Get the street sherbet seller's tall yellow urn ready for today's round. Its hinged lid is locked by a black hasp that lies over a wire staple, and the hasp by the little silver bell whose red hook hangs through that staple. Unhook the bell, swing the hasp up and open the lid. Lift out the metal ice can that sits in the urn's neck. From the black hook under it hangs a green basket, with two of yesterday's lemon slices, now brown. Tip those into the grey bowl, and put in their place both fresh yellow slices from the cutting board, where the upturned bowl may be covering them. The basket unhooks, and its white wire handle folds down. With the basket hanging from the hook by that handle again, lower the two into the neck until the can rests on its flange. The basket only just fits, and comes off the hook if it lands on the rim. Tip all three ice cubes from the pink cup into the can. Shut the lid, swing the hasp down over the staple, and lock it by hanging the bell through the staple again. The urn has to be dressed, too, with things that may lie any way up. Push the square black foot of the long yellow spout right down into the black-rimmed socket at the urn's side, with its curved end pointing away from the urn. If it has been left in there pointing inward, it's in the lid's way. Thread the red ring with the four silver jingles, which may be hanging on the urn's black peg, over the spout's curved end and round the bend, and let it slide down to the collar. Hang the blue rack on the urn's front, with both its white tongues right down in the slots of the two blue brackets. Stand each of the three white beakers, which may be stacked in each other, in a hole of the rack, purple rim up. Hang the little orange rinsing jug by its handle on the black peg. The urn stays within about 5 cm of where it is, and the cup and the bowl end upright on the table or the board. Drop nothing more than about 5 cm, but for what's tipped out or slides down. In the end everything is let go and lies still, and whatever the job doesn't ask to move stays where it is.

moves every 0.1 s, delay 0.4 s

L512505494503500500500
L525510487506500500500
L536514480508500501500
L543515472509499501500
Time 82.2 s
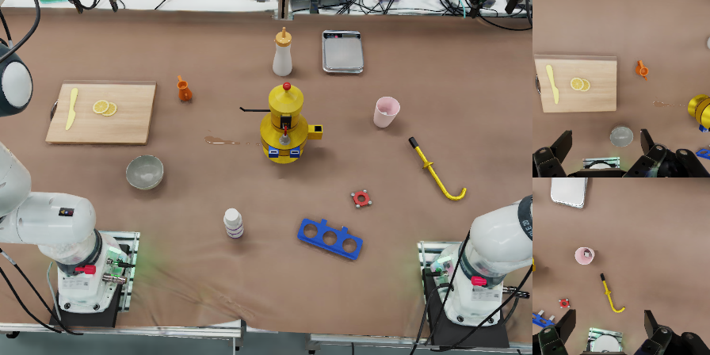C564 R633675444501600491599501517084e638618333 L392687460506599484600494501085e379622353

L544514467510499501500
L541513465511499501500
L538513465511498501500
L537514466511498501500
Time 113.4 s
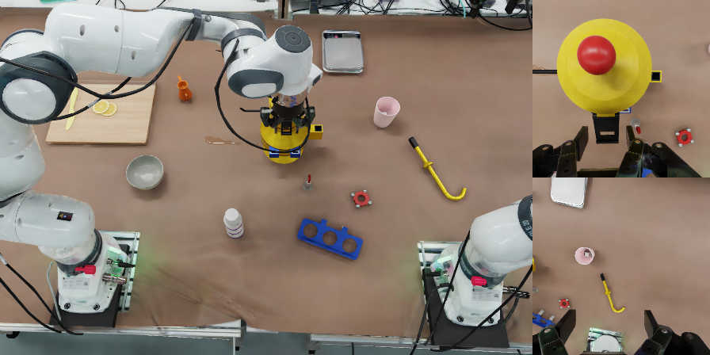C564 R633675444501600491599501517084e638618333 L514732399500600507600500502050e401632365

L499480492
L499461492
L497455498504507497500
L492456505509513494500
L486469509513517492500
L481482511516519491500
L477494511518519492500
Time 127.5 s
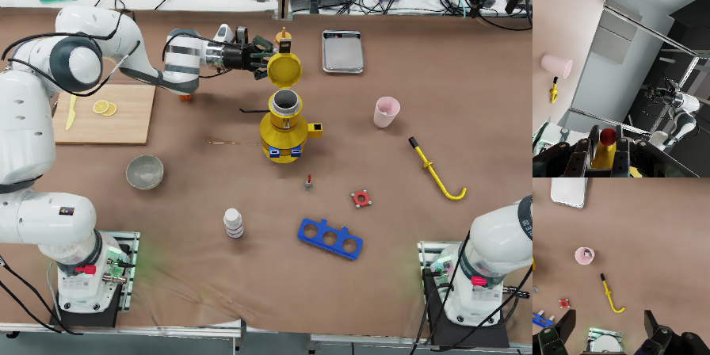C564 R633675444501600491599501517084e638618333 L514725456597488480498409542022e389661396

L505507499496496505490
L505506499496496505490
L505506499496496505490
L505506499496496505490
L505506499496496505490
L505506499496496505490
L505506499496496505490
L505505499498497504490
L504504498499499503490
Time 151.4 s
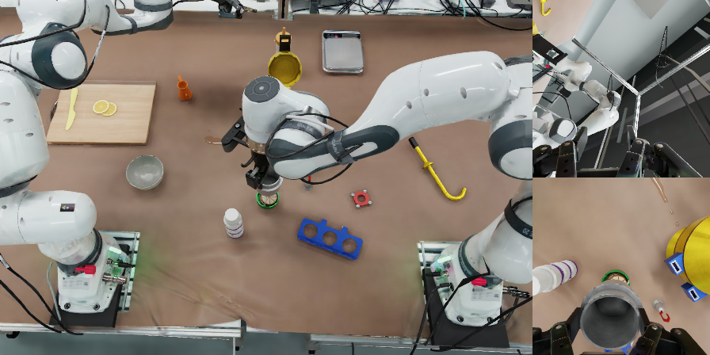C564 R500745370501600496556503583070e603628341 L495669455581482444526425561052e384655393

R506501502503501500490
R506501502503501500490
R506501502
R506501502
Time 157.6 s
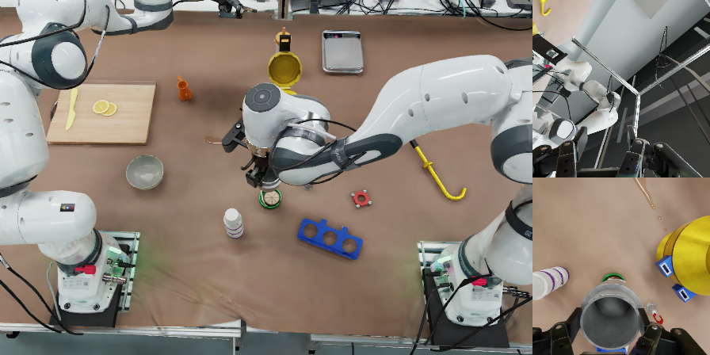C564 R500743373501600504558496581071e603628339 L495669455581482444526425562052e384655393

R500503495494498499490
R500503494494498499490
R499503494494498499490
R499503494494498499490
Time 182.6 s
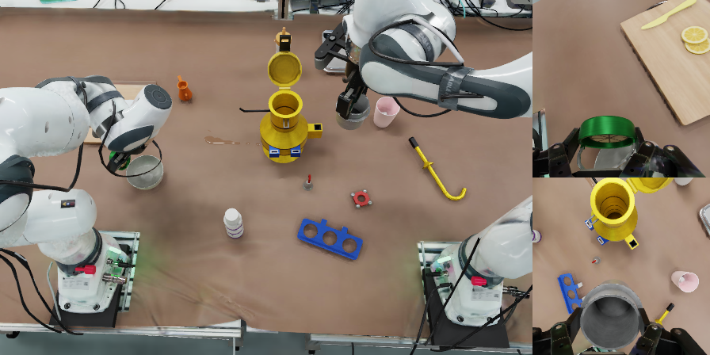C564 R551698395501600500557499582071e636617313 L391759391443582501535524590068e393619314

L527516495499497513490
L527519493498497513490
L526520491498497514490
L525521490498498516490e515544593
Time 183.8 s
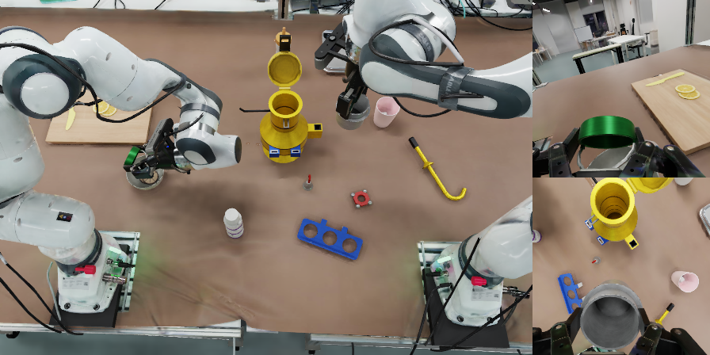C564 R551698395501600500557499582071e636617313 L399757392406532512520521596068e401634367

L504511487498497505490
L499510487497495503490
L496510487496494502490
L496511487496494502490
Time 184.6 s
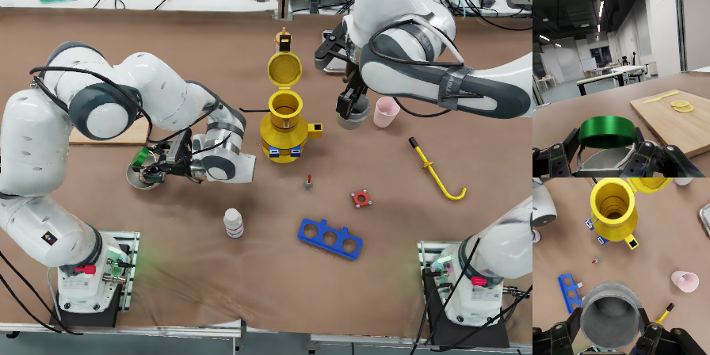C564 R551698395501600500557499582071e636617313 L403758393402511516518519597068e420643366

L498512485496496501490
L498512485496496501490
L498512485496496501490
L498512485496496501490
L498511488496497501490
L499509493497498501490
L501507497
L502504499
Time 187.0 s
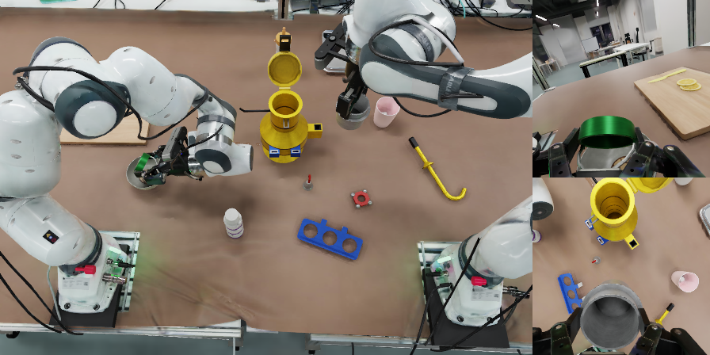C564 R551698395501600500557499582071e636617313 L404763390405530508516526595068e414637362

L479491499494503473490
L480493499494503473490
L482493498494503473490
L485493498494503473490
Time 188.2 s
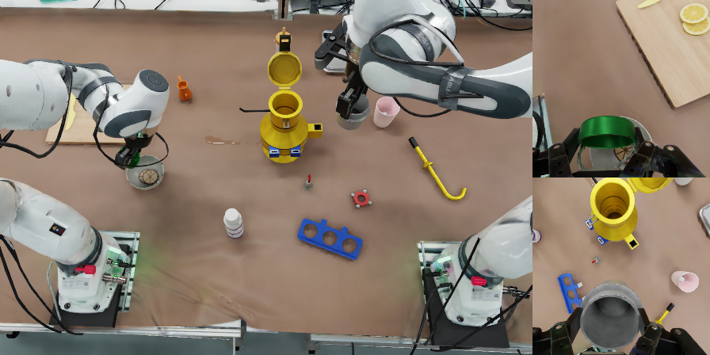C564 R551698395501600500557499582071e636617313 L399759392459591491537526589068e379616323

L535505492498503488490
L541507491497503485490
L530507494498503489490
L531509494497503489490
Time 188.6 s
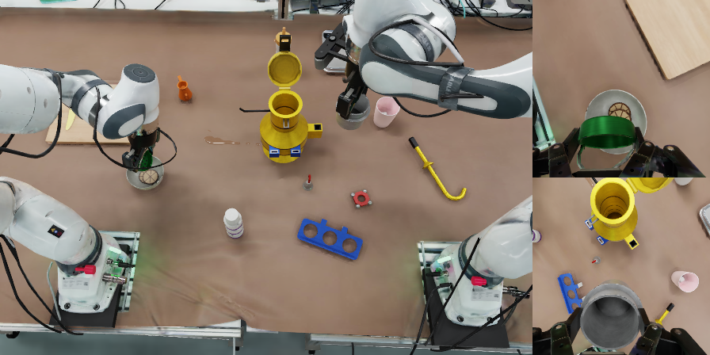C564 R551698395501600500557499582071e636617313 L409760389475596488541522588068e377616321

L535510495497503488490
L542510494496503486490
L532509497497503489490
L534509498498503489490
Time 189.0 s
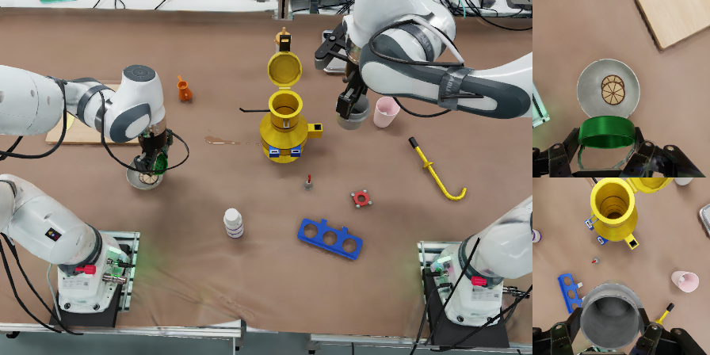C564 R551698395501600500557499582071e636617313 L420761386488598485544519588068e377616322

L537509499498503488490
L544509498497503486490
L533508499498504490490
L534509500498504490490
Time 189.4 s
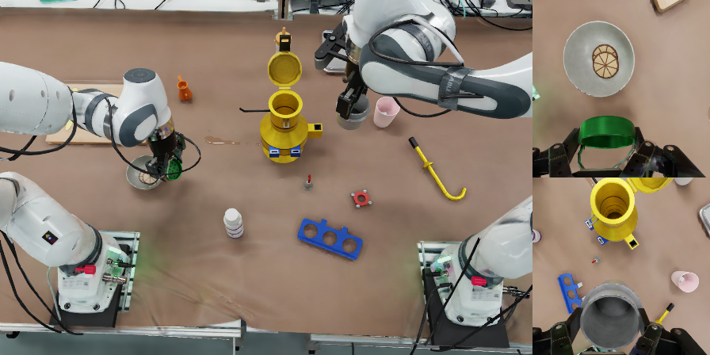C564 R551698395501600500557499582071e636617313 L431763383501598481546516587068e379616326

L538509500498503488490
L544510499497503486490
L533509500499503490490
L534510500499503490490
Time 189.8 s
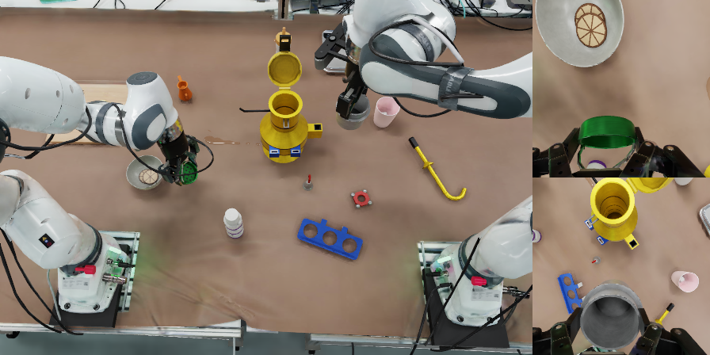C564 R551698395501600500557499582071e636617313 L443765381513597478548514587068e383617330

L538510499499503489490
L545510498498503486490
L535510499499503490490
L536511498499503490490
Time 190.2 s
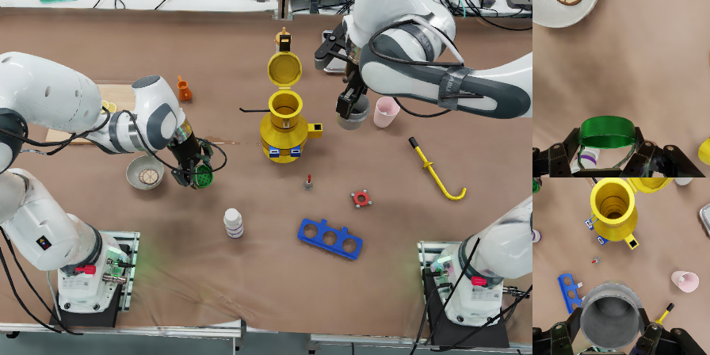C564 R551698395501600500557499582071e636617313 L454766379525593474550511586068e388618334

L540510497498503488490
L546510495498503486490
L536508495498503489490
L538509495498503489490
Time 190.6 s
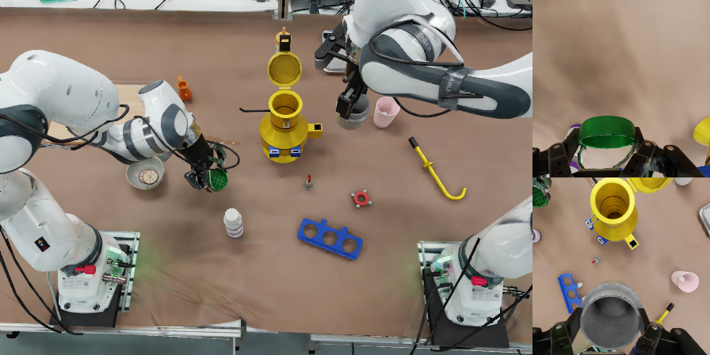C564 R551698395501600500557499582071e636617313 L466768377537588471551507586068e394620338

L541509495497503487490
L546509494497503485490
L536508496498503488490
L529517498499503491490
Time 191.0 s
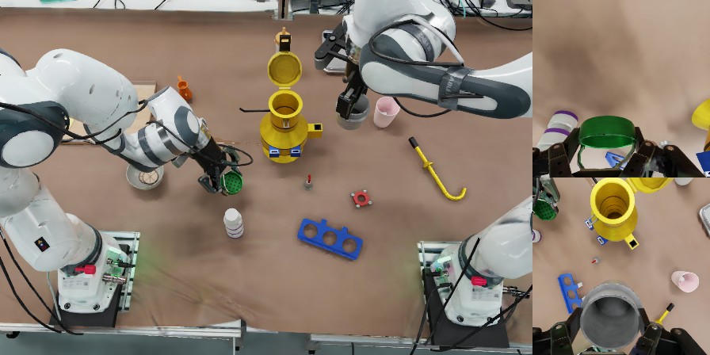C564 R551698395501600500557499582071e636617313 L477770375547583469551504586068e401622342

L523521499499502493490
L519523499499502493490
L514518499499502494490
L509516500500502496490
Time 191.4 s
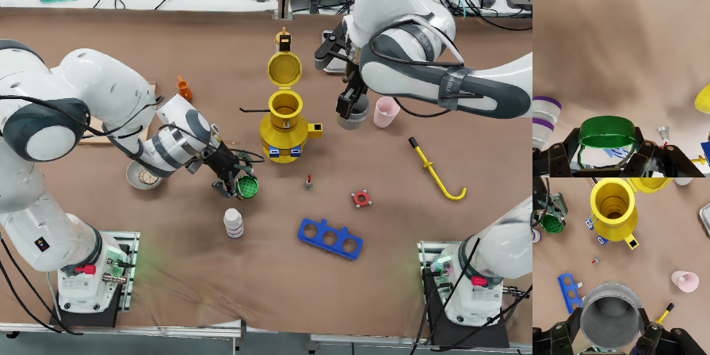C564 R551698395501600500557499582071e636617313 L488772373556575466552501586068e407626347

L505514502500502497490
L503512502501502497490
L502510501501502497490
L502510501501502497490
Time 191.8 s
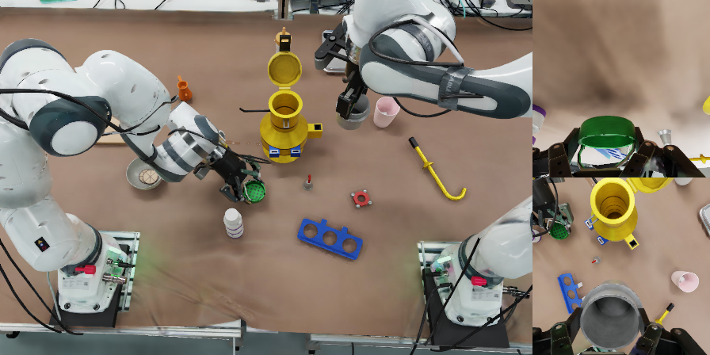C564 R551698395501600500557499582071e636617313 L493778372559572464552500585068e413630352

L502507501501501497490
L502507501
L502507501
L501507501
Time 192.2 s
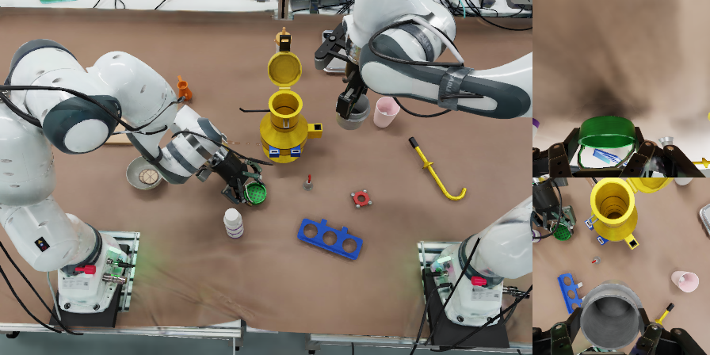C564 R551698395501600500557499582071e636617313 L494782372559572464552500585068e415633354

L501505501
L501503501
hold
hold
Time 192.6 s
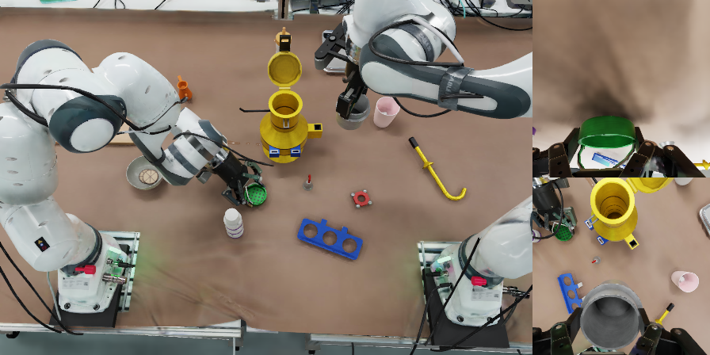C564 R551698395501600500557499582071e636617313 L494784372560572464552499585068e417634355

L501501500500502498517
L500501500500501499517
L500501500500501500517
L500501499500501500507
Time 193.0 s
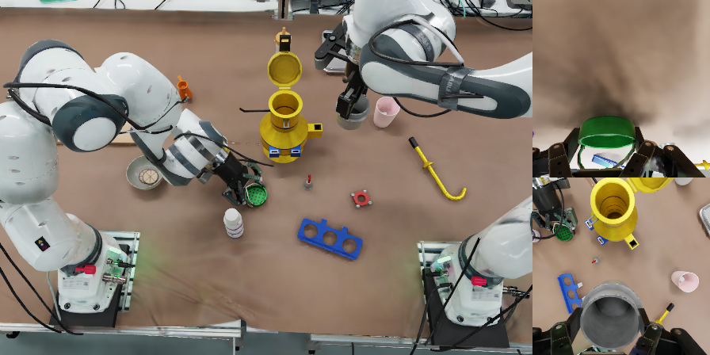C564 R551698395501600500557499582071e636617313 L494785372560571464552499585068e417635356

hold
hold
hold
hold
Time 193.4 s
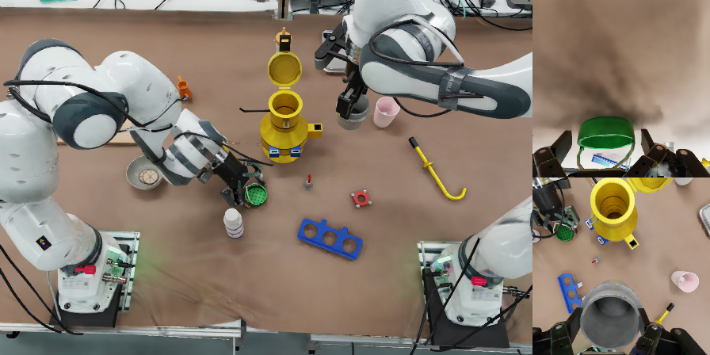C564 R551698395501600500557499582071e636617313 L494785372561571464553498585085e417635357

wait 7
L495493502
L492486504
L489480506
L487473507
L480456509
L472442510
L458436515499497503500
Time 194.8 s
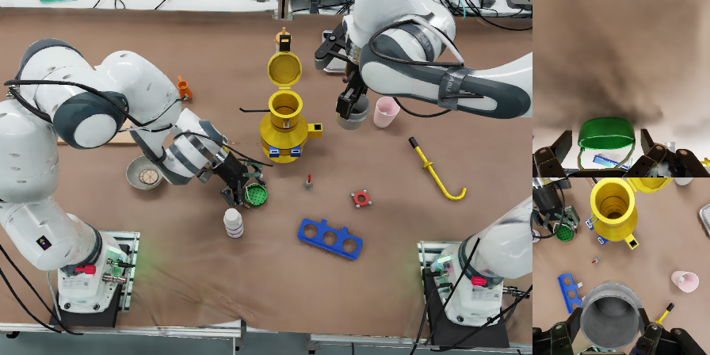C564 R551698395501600500557499582070e636617313 L494785373560571463554497584085e416635357

L447435518500496504500
L443452518501494506500
L443468516501494506500
L447483514500494507500
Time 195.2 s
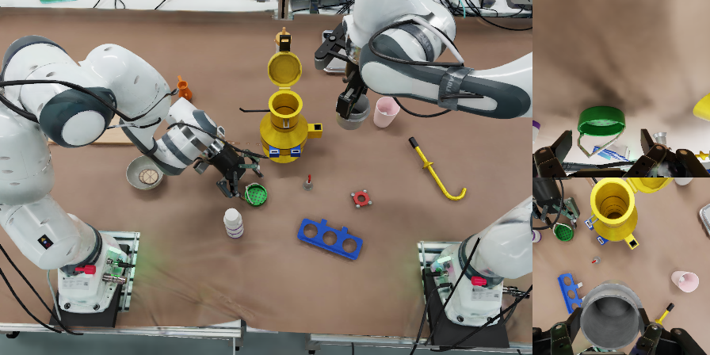C564 R551698395501600500557499582070e636617313 L491777377560571463555497583085e411631355

L461491507499495506500
L464494509500495506500
L463494512500495506500
L458493516501494507500
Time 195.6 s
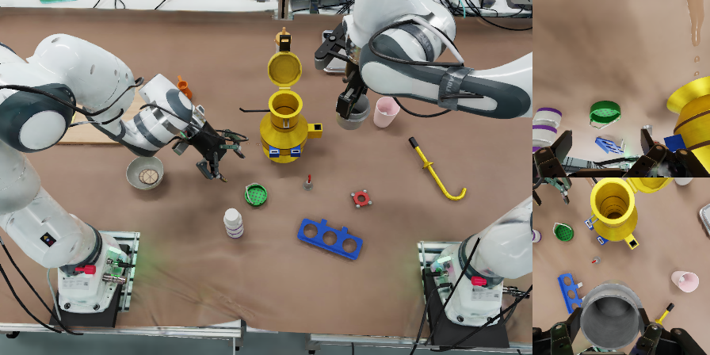C564 R551698395501600500557499582070e636617313 L476766386557575467553497585085e399623348

L465491514501494506500
L463491514502494506500
L461491515502494507500
L456492517502494508500
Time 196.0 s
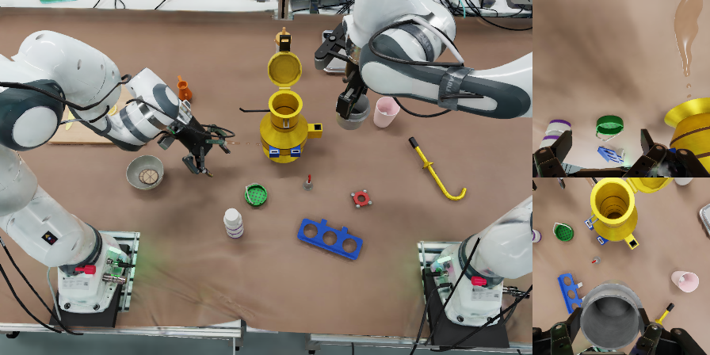C564 R551698395501600500557499582070e636617313 L465766391554578469551500586085e395622347

L465491514502494506500
L464491515502494506500
L463492515503494507500
L458493518503494508500
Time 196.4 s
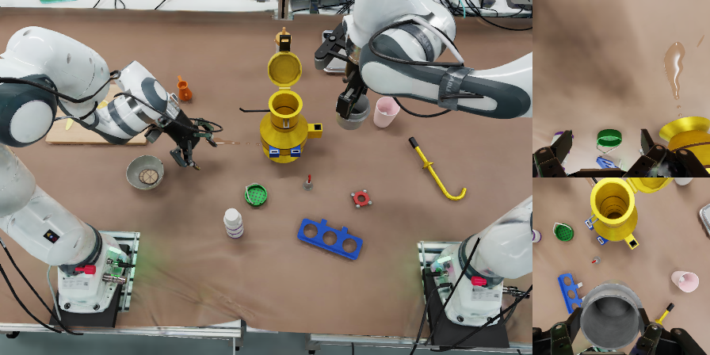C564 R551698395501600500557499582070e636617313 L455767397550582471548501587085e392621347

L466492514503494506500
L465492514503494506500
L463492516503493507500
L458492518503493508500
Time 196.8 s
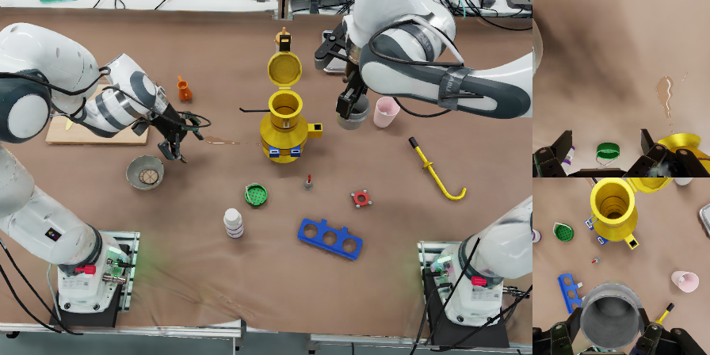C564 R551698395501600500557499582070e636617313 L445767403546585474546502589085e390621347

L467491514502494506500
L467491516503494505500
L465492518503494506500
L461492522503493507500
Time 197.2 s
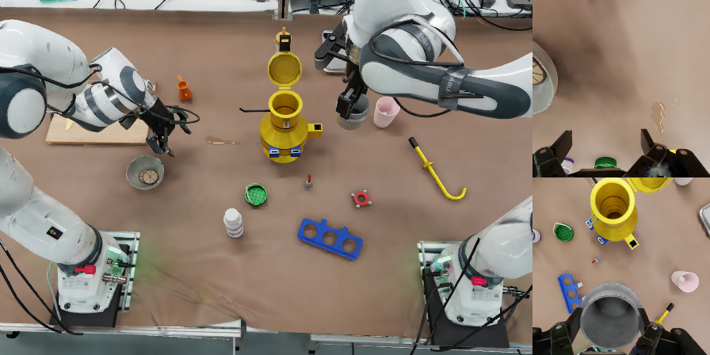C564 R551698395501600500557499582070e636617313 L434768409541588478543503590085e388621348

L469491518503494506500
L469491521503494506490
L467492522503494506490
L462493525504493507491
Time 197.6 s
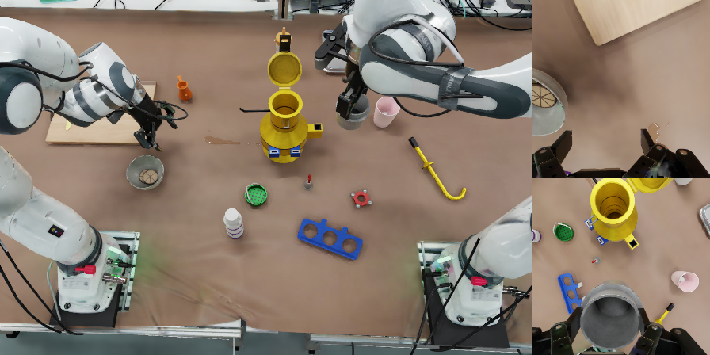C564 R551698395501600500557499582070e636617313 L423768414536591480540504591085e385621348

L469494521503494506500
L467496522503494506500
L465497524503494507500
L460498527503494508500
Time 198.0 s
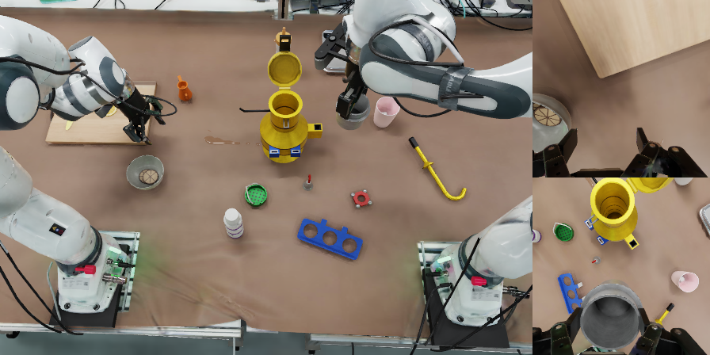C564 R551698395501600500557499582070e636617313 L413768420532593484537504593075e384621349

L468499523502494507500
L467501524502494507500
L465502526502494507500
L459502529503494508500
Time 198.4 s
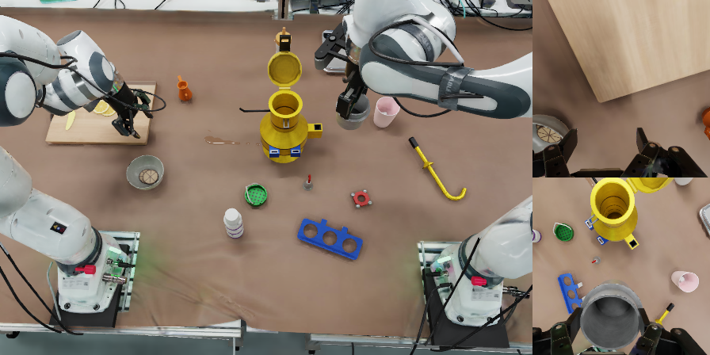C564 R551698395501600500557499582070e636617313 L403767425527595487534503594075e382621349

L467502525502494507500
L465501525502494507500
L464501527503494508500
L459501530503494509500
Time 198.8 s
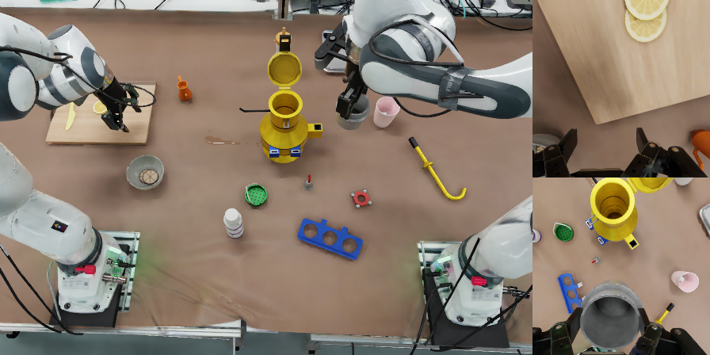C564 R551698395501600500557499582070e636617313 L393767431522597490531503595075e381621351

L467501525503495507500
L465501525502494507500
L463501527503494508500
L460501528503494508500
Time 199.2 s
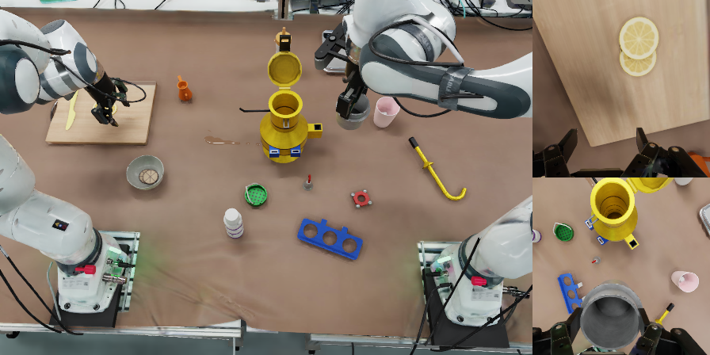C564 R551698395501600500557499582070e636617313 L383768437517598493528502596075e380623355

L466500525503495507500
L469500523502495507500
L473500522502495506500
L476499521502495506500
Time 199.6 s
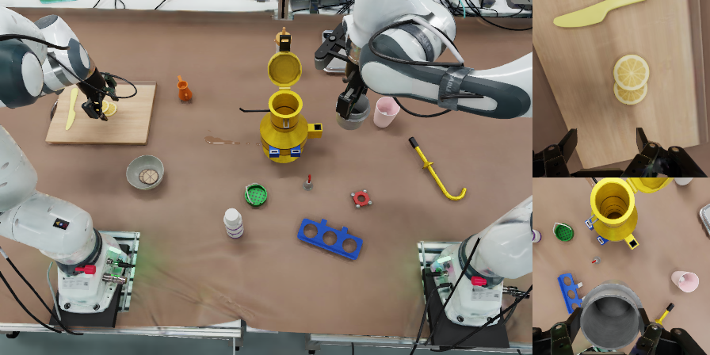C564 R551698395501600500557499582070e636617313 L373768443511599495524502597075e380624358

L479499519502496505500
L481499517502496505500
L484498515502496505500
L486498514502496504500
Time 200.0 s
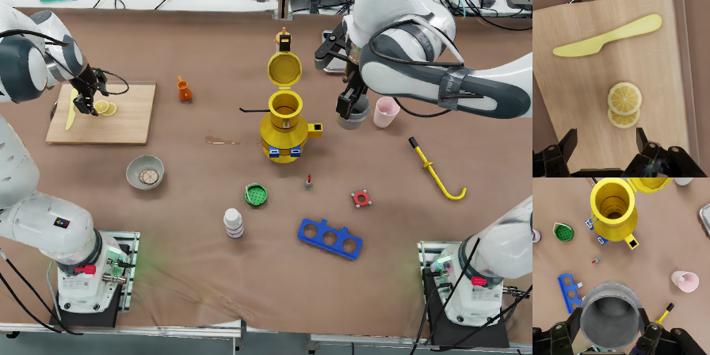C564 R551698395501600500557499582070e636617313 L364769448507600497522502598075e380626362

L487497513503496504500
L487497513503496504500
L487497512502497504500
L489497511502497503500
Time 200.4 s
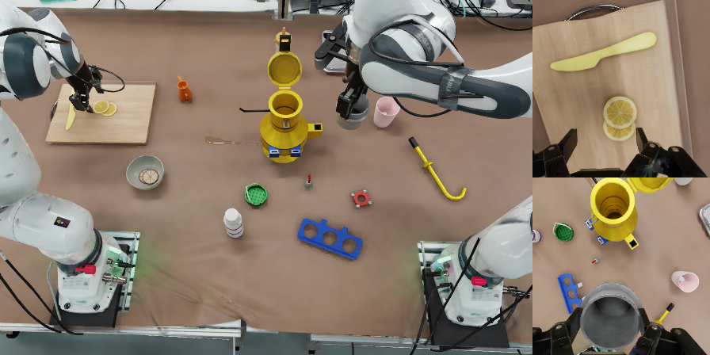C564 R551698395501600500557499582070e636617313 L360769451504600497521502598075e380627364

L492497510502497503500
L494497509502497503500
L495497508501497502500
L496497508501497502500
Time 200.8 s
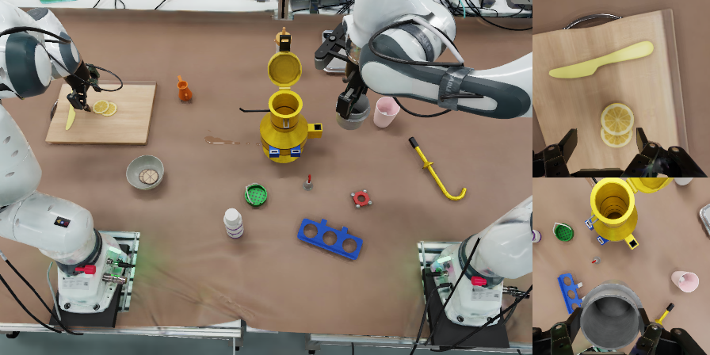C564 R551698395501600500557499582070e636617313 L357769452502600499520501598075e380628365

L496497507501497502500
L496497507501497502500
L496497507501497502500
L497496507501497502500
L497496507501497502500
L497496507501497502500
L497496506501497502500
L497496506501497502500
L497497505501498502500
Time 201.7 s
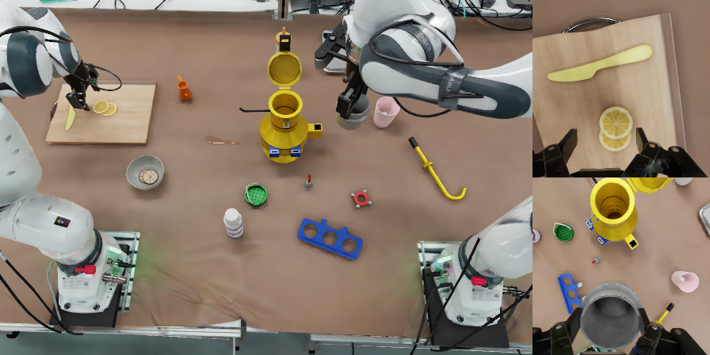C564 R551698395501600500557499582070e636617313 L356770453502600499520501598075e380628366

L497497505
L498498504
L498498504
L498498504
L498498504
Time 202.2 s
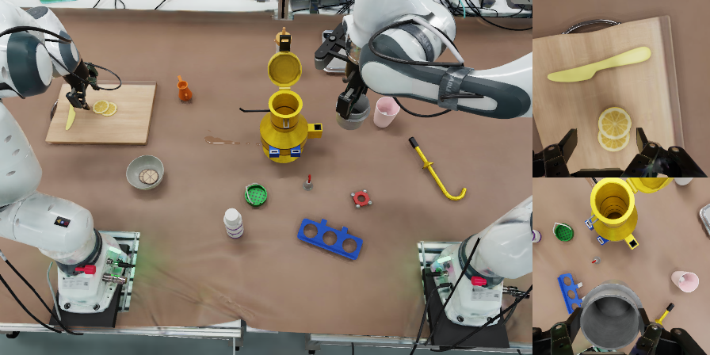C564 R551698395501600500557499582070e636617313 L356769454501600499519501598075e380628366

L498498504
L498498504
L499499503
L500499502
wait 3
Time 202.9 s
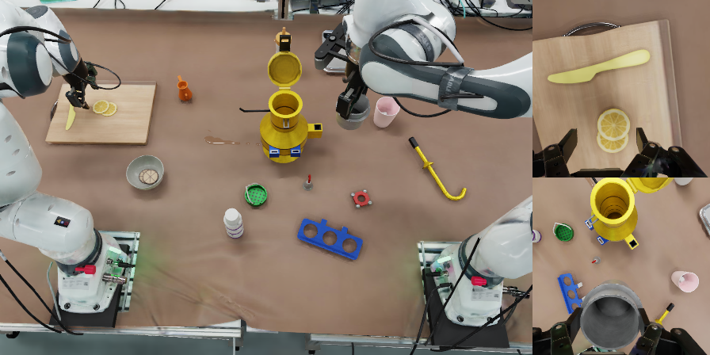C564 R551698395501600500557499582070e636617313 L355769454501600499517501598075e380628366

hold
hold
L505512501500506500500
L509520502500510500500
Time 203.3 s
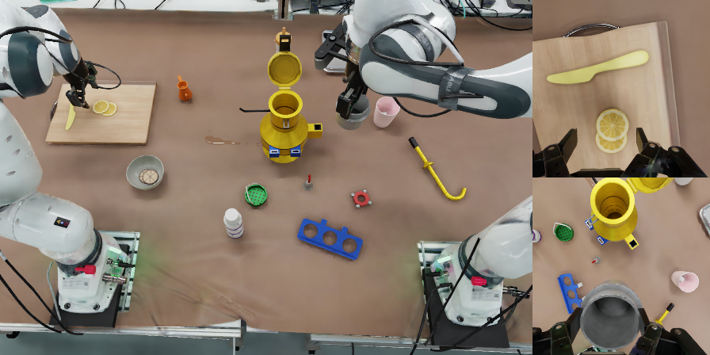C564 R551698395501600500557499582070e636617313 L355769455500600500517500599075e380628366

L511524502500512500500
L509526501500510499500
L506524501500507498500
L504520501501505497500
L503515502501503497500
L502512503501502496500
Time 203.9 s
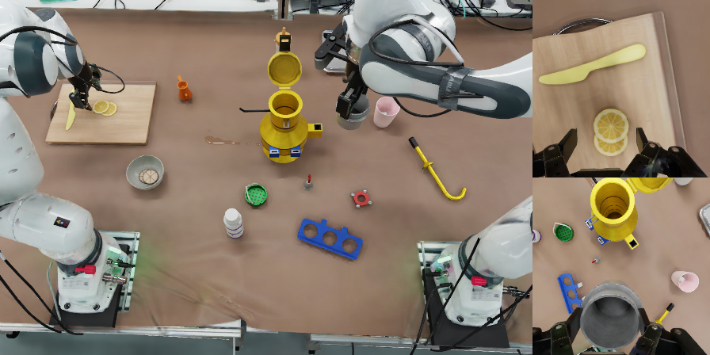C564 R551698395501600500557499582070e636617313 L357773455498600499524501597075e381630369

L503510503501501496500
L503509503502501496500
L503509502502501496500
L503510502501501496500
